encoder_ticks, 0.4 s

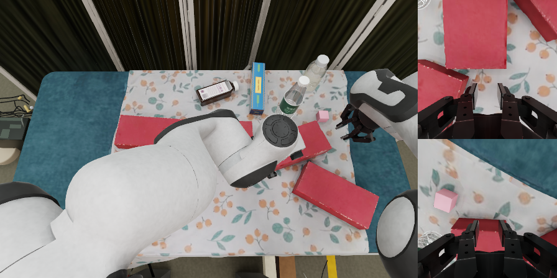R joints -10 27 -13 -111 23 133 -15, 578 -451 98, 4 18 -98, -92 -38 -10, 29. L joints -22 25 -21 -118 19 150 -32, 465 -171 96, 13 -9 -99, -92 -37 -8, 29. Camera 222 -9 852, 38 0 -93, 4 -100 1
1936,2354,1895,789,2306,3556,1873,29,1799,2335,1813,700,2262,3755,1681,29

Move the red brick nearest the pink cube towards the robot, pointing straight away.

1934,2378,1903,780,2323,3586,1858,29,1787,2367,1830,704,2287,3784,1663,29
